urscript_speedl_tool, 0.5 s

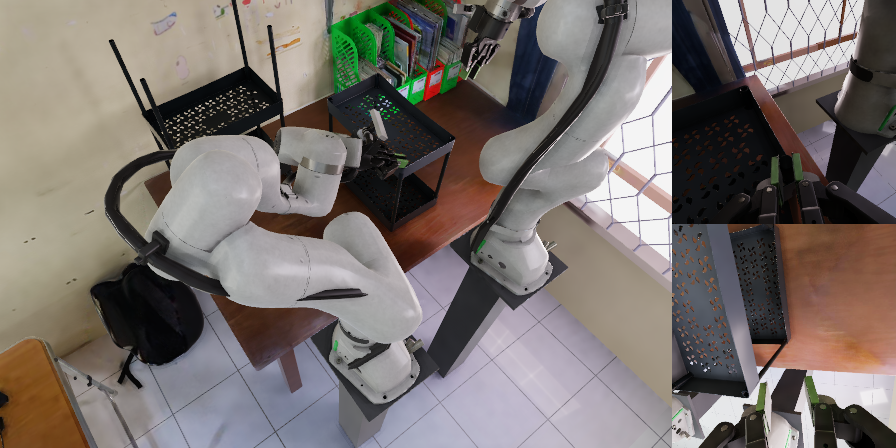R 363 812 1054, -28 94 -19, 76 34 55, 36. L 164 883 798, 87 43 24, 26 0 -96, 14. Camera 1219, 0 83 56, 100 1 0

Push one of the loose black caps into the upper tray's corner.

speedl(in_tool([0.000, 0.000, 0.000, 0.00, 0.00, 0.00]), a=5) # right
rq_move(151) # right
speedl(in_tool([-0.014, 0.001, 0.007, 0.00, -0.01, 0.00]), a=5) # left
rq_move(255) # left
